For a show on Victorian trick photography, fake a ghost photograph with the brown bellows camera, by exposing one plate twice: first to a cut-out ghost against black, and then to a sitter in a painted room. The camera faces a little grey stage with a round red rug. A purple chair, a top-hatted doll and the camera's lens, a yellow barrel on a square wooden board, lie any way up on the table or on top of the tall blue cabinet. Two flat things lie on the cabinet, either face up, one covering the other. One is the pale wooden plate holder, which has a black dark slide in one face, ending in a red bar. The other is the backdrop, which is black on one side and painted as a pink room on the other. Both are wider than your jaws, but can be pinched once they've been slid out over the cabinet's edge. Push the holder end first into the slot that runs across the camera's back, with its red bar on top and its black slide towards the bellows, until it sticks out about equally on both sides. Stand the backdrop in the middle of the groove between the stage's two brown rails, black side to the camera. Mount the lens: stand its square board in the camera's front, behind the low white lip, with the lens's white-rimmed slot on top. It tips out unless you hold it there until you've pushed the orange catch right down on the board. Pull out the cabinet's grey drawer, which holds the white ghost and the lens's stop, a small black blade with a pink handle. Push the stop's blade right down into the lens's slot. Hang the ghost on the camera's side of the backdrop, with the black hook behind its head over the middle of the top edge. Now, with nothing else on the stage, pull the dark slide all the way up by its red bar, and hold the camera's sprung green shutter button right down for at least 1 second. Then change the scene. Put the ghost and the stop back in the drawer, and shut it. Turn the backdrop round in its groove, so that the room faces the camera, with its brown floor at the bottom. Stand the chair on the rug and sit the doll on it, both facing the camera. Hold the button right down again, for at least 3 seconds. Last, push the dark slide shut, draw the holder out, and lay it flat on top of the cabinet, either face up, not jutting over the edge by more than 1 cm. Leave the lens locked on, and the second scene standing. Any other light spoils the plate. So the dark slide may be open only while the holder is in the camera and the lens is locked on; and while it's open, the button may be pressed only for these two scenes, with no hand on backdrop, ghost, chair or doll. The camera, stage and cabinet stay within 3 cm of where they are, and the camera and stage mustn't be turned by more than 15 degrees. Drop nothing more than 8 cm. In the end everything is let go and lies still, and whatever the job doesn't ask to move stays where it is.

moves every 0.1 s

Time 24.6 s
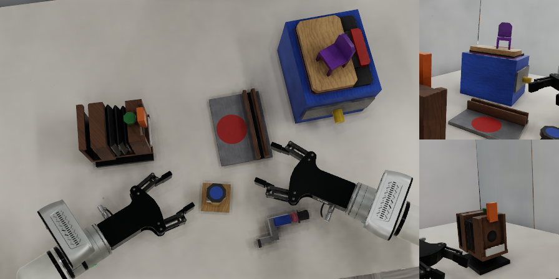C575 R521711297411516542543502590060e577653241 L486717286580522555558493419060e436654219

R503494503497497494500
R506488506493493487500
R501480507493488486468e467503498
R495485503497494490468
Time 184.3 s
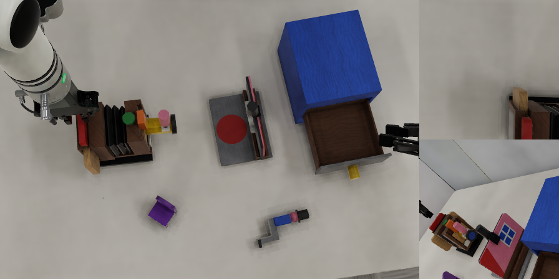C575 R564689303415547525552562559030e617630237 L448691310500600500599500512020e430608260

L500522498
L500522501
L500519499
L500512499
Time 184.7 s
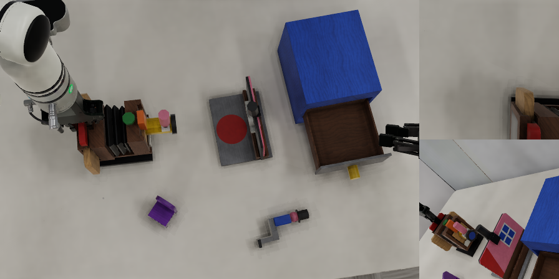C575 R564689303415547525552562559030e617630237 L448698310500600500599500512020e432611260

L500505500500500499481
L499502500500500500481
L500500500500500500490
L500500500500500500492
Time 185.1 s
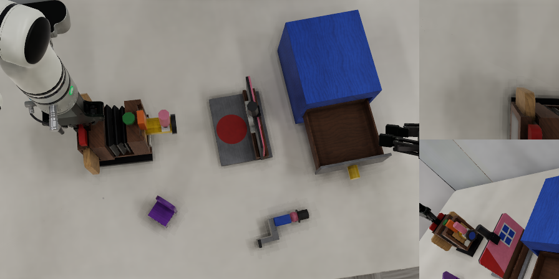C575 R564689303415547525552562559030e617630237 L448699309500600500599500512010e432612260

L500500501500500500492
L500500501500500500492
L500492500
L500483500
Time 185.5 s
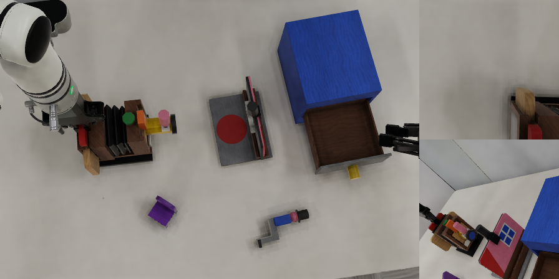C575 R564689303415547525552562559030e617630237 L449698309500600499599500512010e432611260

L499478502
L499477502
L499477502
L499478502
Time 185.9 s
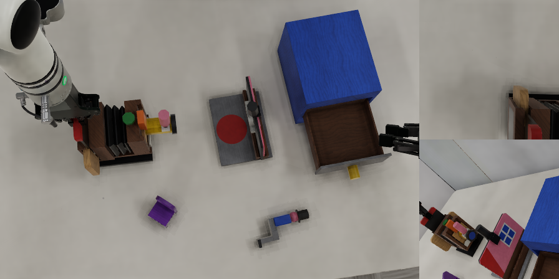C575 R564689303415547525552562559030e617630237 L449690309500600499599500512010e430607260

L499482502
L499486502
L499492502
L499496502
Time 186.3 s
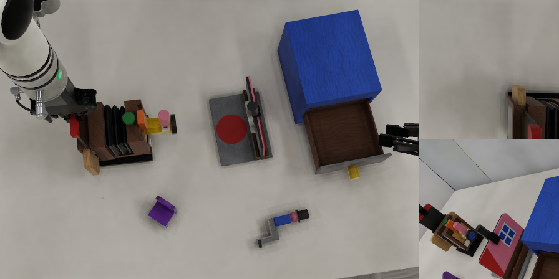C575 R564689303415547525552562559030e617630237 L449686309500600499599500512010e430605261

L499498502
L499498502
L499498501
L500498501
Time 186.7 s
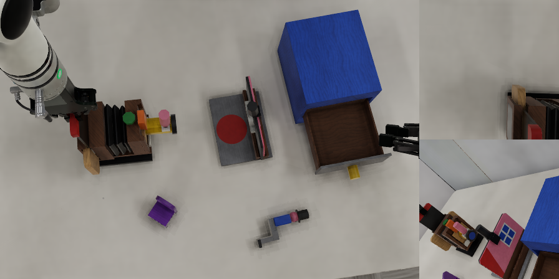C575 R564689303415547525552562559030e617630237 L449686309500600499599500512010e430605261

hold
hold
hold
L499499501500499500514
L499500501500499500510
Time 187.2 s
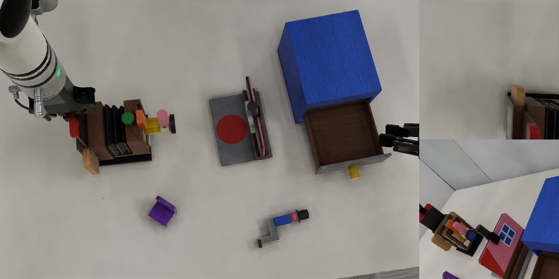C575 R564689303415547525552562559030e617630237 L448685310500600500599500513015e430605261

L500501500500500500507
L502503498
L502502498
L501502498
